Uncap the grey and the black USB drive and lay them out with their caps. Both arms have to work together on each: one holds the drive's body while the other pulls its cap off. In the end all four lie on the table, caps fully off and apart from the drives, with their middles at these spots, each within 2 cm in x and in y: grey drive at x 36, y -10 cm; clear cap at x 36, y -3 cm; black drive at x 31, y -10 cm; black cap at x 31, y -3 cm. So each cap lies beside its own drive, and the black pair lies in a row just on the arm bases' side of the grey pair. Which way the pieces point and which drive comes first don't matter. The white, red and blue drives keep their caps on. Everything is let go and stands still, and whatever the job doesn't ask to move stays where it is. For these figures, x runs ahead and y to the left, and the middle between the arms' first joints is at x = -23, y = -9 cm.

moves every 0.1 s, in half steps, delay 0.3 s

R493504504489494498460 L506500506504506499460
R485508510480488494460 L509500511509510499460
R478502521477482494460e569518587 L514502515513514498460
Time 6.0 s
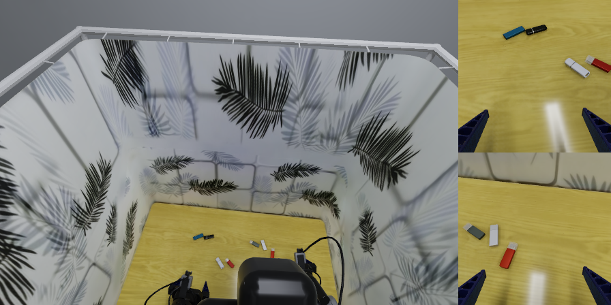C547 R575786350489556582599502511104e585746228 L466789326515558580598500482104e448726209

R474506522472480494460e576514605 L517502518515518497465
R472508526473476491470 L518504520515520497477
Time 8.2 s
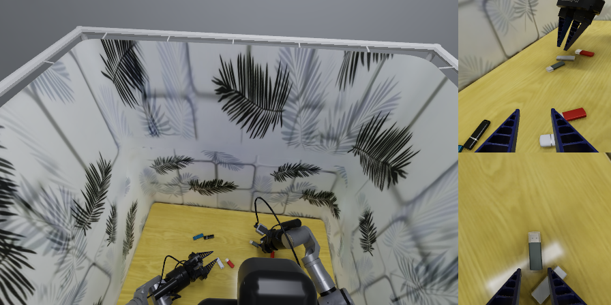C547 R542801372450582528550501587030e597743292 L489788353578521559556519419036e408726270

R496508501501498502500 L507500510503508501500
R494506502 L507502510504510502500
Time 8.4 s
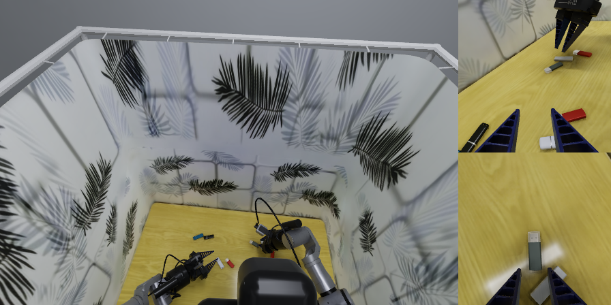C547 R543801372450582528550501587030e597743292 L490789353579521557554519418036e408726271

R496508501501498502500 L507502510502508503500
R497506499 L503500505
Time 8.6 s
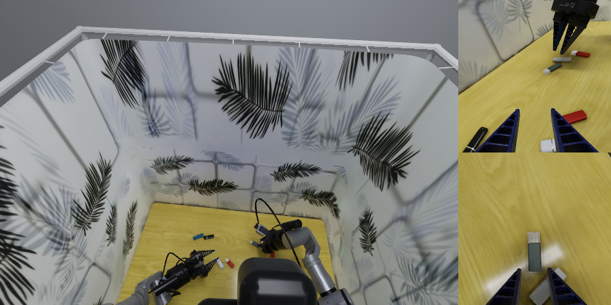C547 R542802373449582528549500587030e597743292 L491789354581521555552520417036e408726274

hold
hold
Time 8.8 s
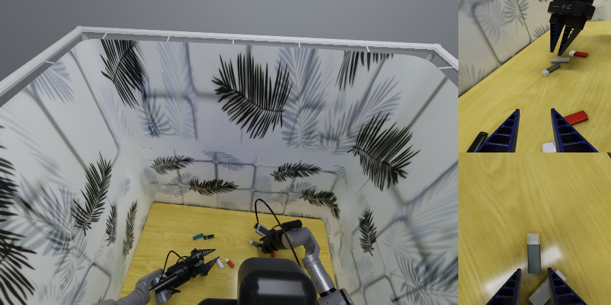C547 R542803373449581528549500587030e597743292 L491789355582521553549521415036e409726276

hold
R496516501
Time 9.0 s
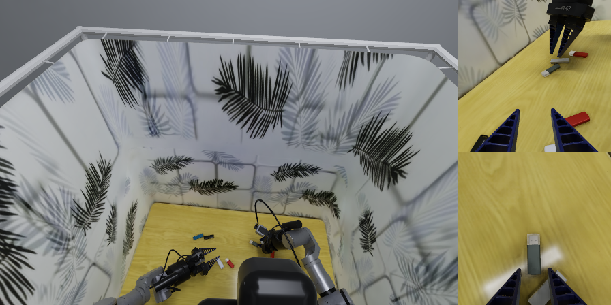C547 R542803373449581528548500588030e596743292 L492789356583521552548522415036e409726277

R493530504
R495532503
R498526504
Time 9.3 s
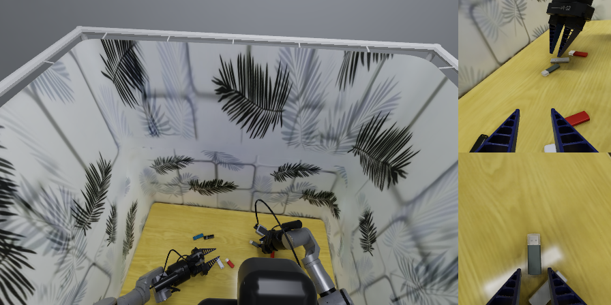C547 R541804373448581529548500588030e596743292 L492789355583521552548522415036e409726277

R499520503
R499516503
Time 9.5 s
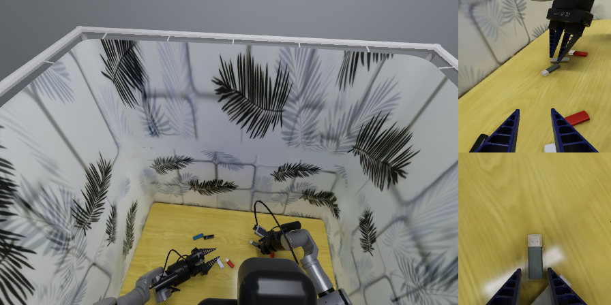C547 R541808373448581528548500588030e595744292 L492789355583521552548522415036e409726277

R499510503
R498508501
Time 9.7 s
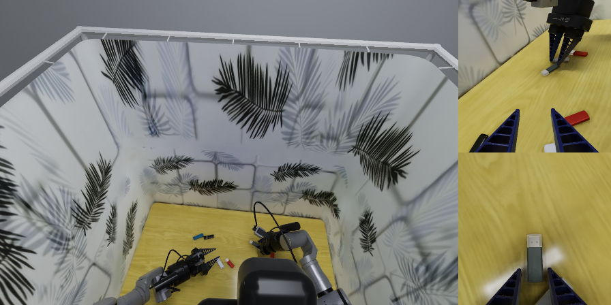C547 R541810373448581528548500588030e594744293 L492789355583521552548522415036e409726277

R499504503502500499471
R501500502500500500471e509494503
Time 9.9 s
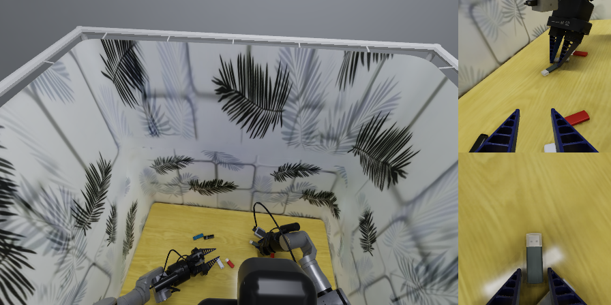C547 R541811374448581528548501588030e594744293 L492789355583521552548522415036e409726277

R500500500500500500484e509494503
R503500501502500499485
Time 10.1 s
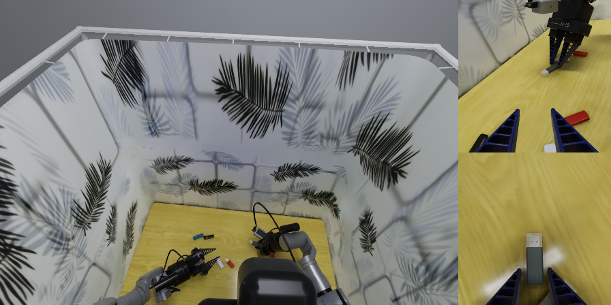C547 R540812374448581528548500588024e594744293 L492789355583521552548522415036e409726277

R501500502502500499485
R496478498499496498490 L510502508502508503500
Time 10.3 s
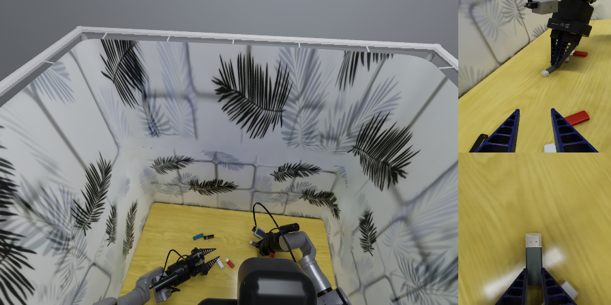C547 R540812374448581528548501587017e594744293 L492789355583521552548522415036e409726277

R492456496499494496490 L520502516505518508500
R475442495503484491490 L529498529506528513500
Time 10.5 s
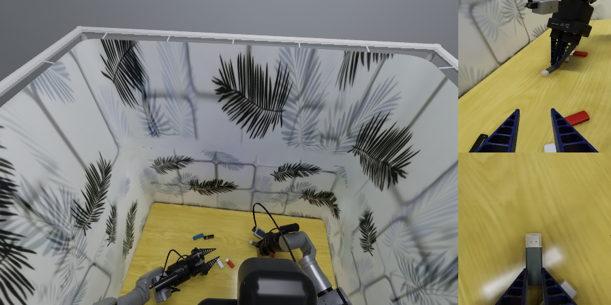C547 R540812374448581529548500588017e594743293 L492789355583521552548522415036e409725278

R462446486503474486490 L534500533504532514500
R450454482507468488490 L534498537502536513500
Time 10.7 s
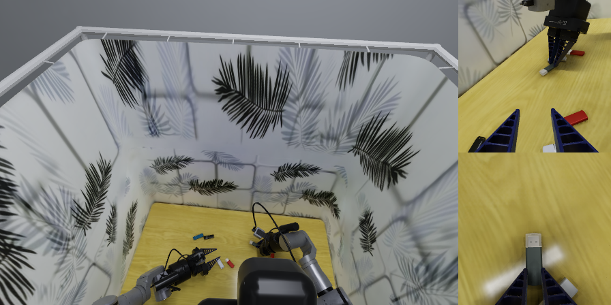C547 R540809373449582527547500588017e595743294 L493789356584523549544523413036e409725280

R453466483511470491490 L531502530496534512500
R467482486508480495490 L519500526499520510500
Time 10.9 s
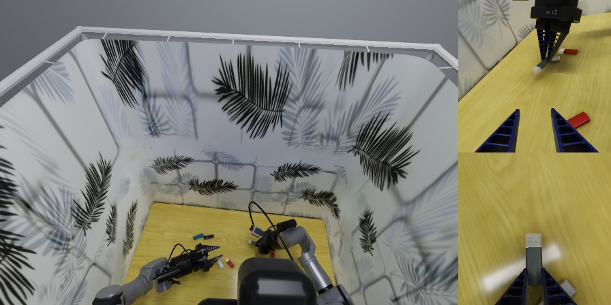C547 R536803371451584523539498592017e595741296 L497789359589527537530527408036e412722291

R471484488508482497490 L515502516497516507500
R472486487511482498490 L515504509493520504500
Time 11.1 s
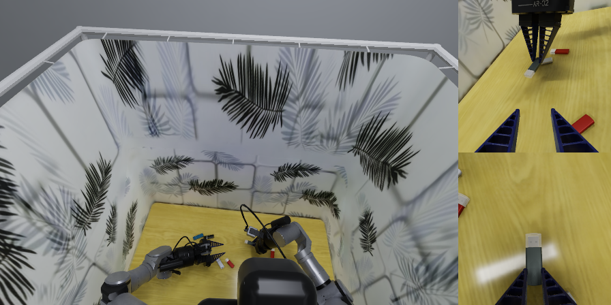C547 R533800370451585521531494595017e594740298 L500789361591530528520526406036e414721297

R472486490509482499490 L514502515496518505500
R479490490507486500490 L510504512496512505500
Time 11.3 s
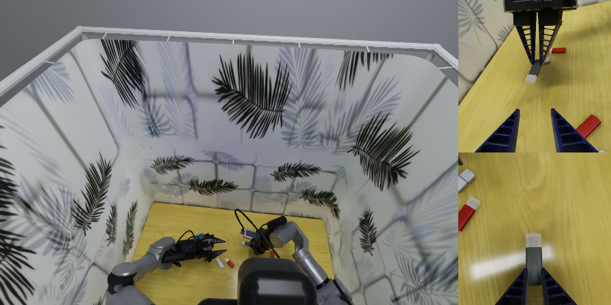C547 R529798369451585520524491597017e593740299 L502790363592533521513526404036e418719303

R487492494504492499490 L507502507498508504500
R488494493504492499490 L506500506
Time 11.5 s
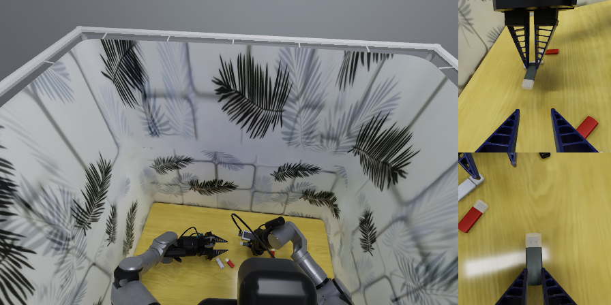C547 R527796368451585520517488598017e593740299 L504790364593535513505523403036e422719308

R489494495504492499490 L505502504498504501500
R489492495506492501490e514490507 L508502502
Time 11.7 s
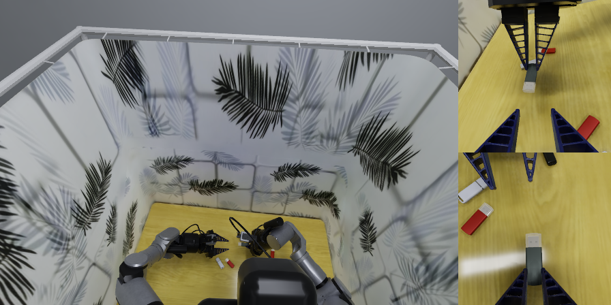C547 R525795367450584519513485598017e593740299 L505790365593537509500522402036e425718311

R491492497506492501490e518486510 L508500504498502501500
R492494496504492499490 L507502503498504501500
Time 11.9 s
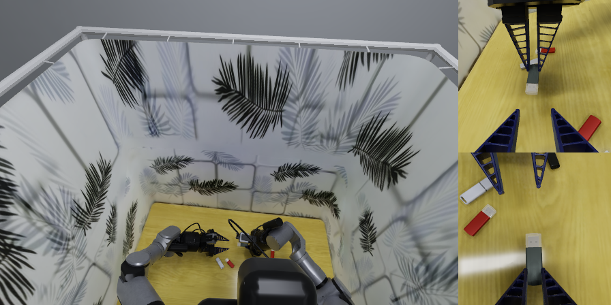C547 R524795366450584519511484598017e593740299 L506790365593537508500522402036e425718311

R489492495504490499490 L507502503
R492494496504494499490 L504502502
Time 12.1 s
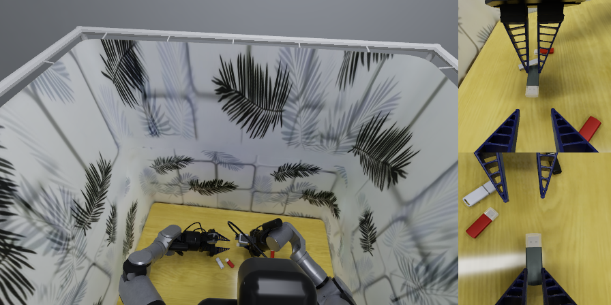C547 R523794366449584519508482598017e594739300 L506791365593537507499521402036e427719312

R496498498
hold
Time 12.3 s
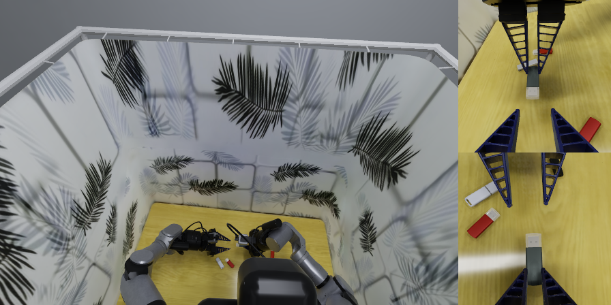C547 R522793366448583519505481598017e595738300 L507791365593538505497520402036e428719313

Re508494504
Re508494504
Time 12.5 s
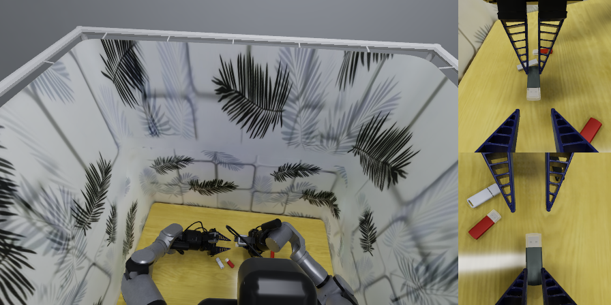C547 R521793366448583519503480598017e595738300 L507791365593538505497520402036e428719313

hold
hold
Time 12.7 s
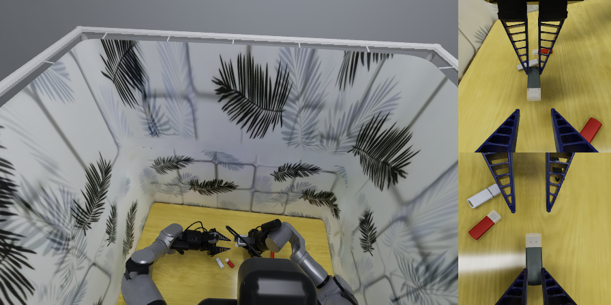C547 R521793366448583519504479598017e595738300 L507791365593538505497520402036e428719313

hold
L518506502
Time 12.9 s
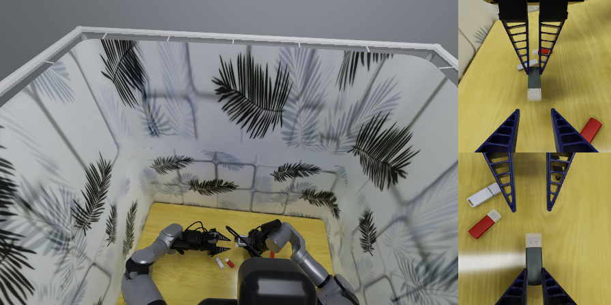C547 R522793365448583519503479598017e596738301 L507791365593538505497520402036e428719313

L534514504501502497500
L527512501
L515508505
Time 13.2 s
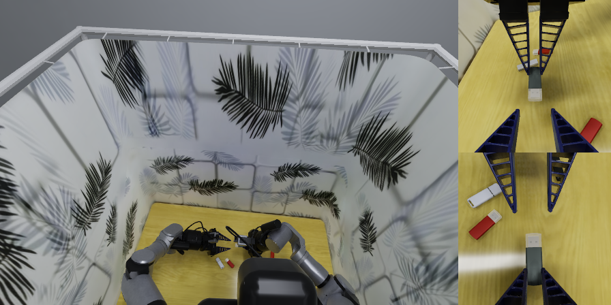C547 R521793365448583519503479598017e596738301 L508791366592538505497521402036e430720314

L517508503
L516504502500500500464
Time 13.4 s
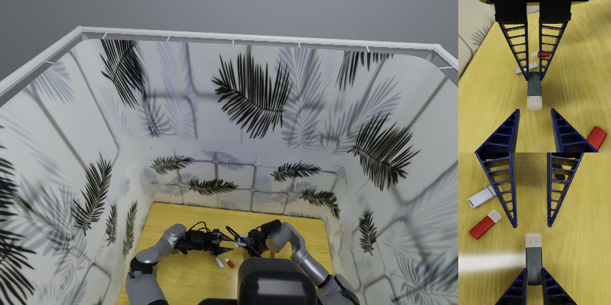C547 R521793365448583519503479598017e596738301 L512793365593537504496520402036e432721314

L504502502500500500464
L499500503500498500478
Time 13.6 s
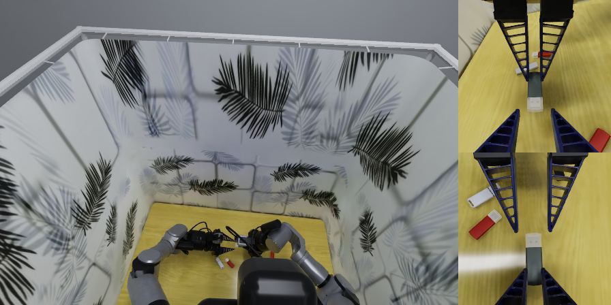C547 R521793365448583519503479598017e596738301 L514794366593536504496520402036e434722314

L498502501500498500484
L498500501500500500484
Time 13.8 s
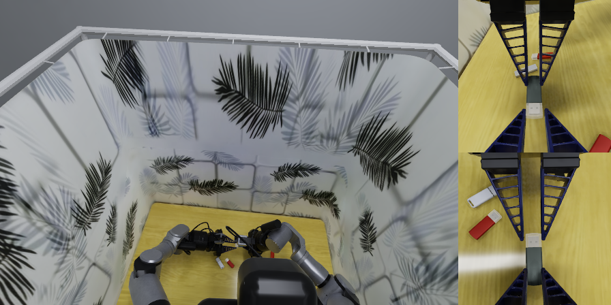C547 R521793365448583519503479598017e596737301 L515794366593536504496520402020e434723315

L498500501500500500484
L489502502
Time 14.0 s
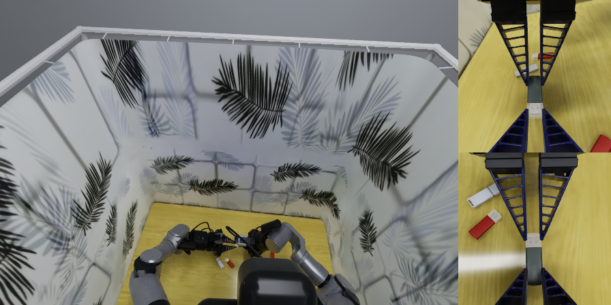C547 R521793365448583519503479598017e596737301 L515794366593536504496520402017e434723315

L482502502
L482502502
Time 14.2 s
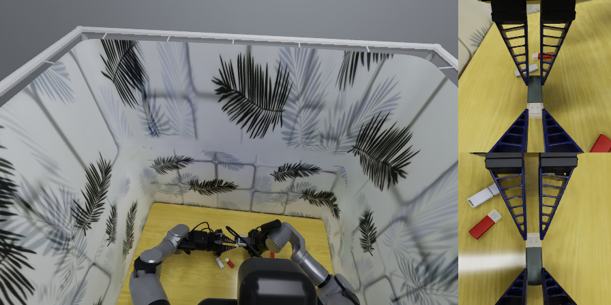C547 R521793365448583519503479598017e596737301 L515794366593536504496520402017e434723315

L484504501
L487502502
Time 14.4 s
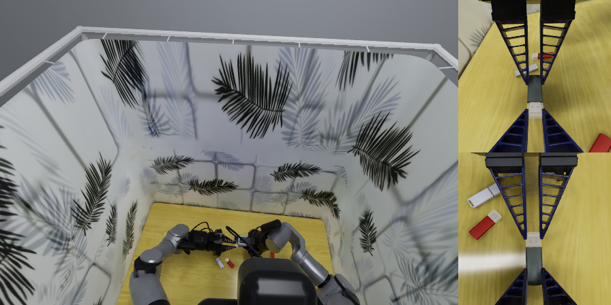C547 R521793365448583519503479598017e596737301 L514794366593536504496520402017e434723315

L484502501
L486502500
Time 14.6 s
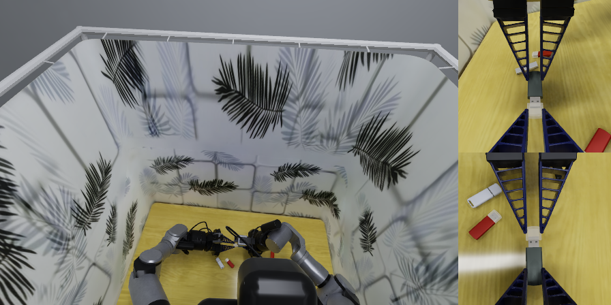C547 R521793365448583519503479598017e596737301 L512794366593536504496520402017e434723314

L486502500
L488502500
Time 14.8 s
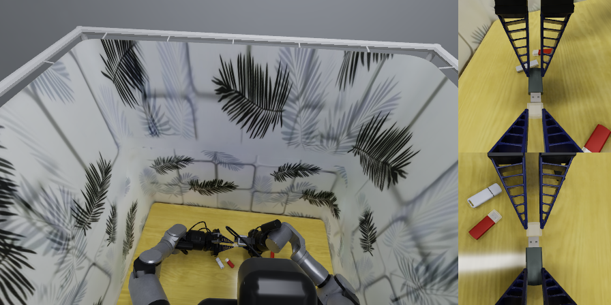C547 R521793365448583519503479598017e596737301 L511794366593537504496520402017e434723314

L493500500
hold
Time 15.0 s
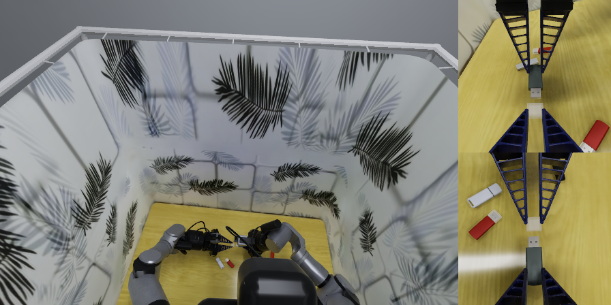C547 R521793365448583519503479598017e596737301 L509794366593537504496520402017e434723314

hold
hold
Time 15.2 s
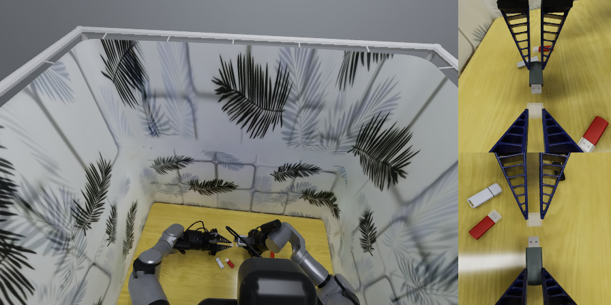C547 R521793365448583519503479598017e596737301 L508794367593537504496520402017e434723314

hold
hold
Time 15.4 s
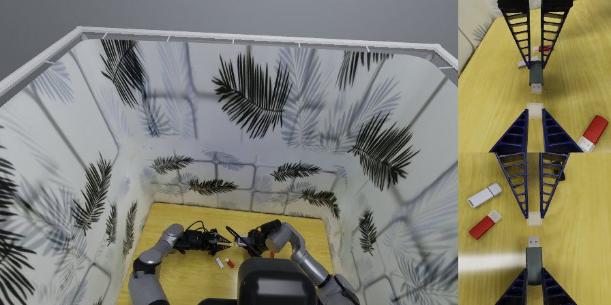C547 R521793365448583519503479598017e596737301 L508794367593537504496520402017e434723314

hold
R505500508498508501490 L496502508497496499490
R511502517498514504490 L491504515496492501490
R513506523499524506490 L491506523493484500490
R511508524497532507490 L494506528491480501490
R508506526498534508490 L495506529488478500490
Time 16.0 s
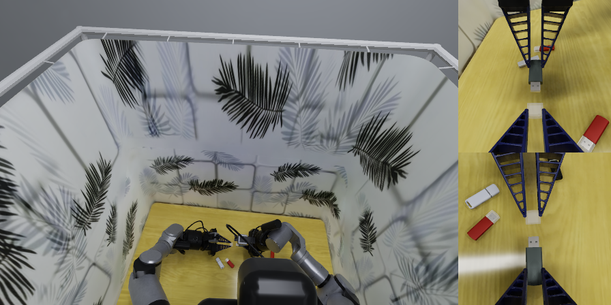C547 R522793366448583521507480598017e596738301 L508795367593536505498520402017e434723314

R509506535498534508490 L499502534490476499490
R507508541498534508490 L499506542489476502490
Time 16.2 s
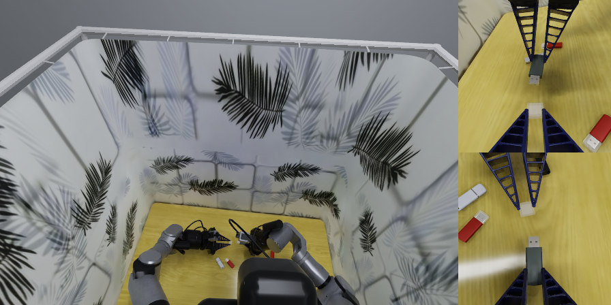C547 R523794369449582525518481597017e596739299 L507795370592537510504517402017e434723314

R508510545498534508490 L499508546489474502490
R508514549497534509490 L502508554489472502490
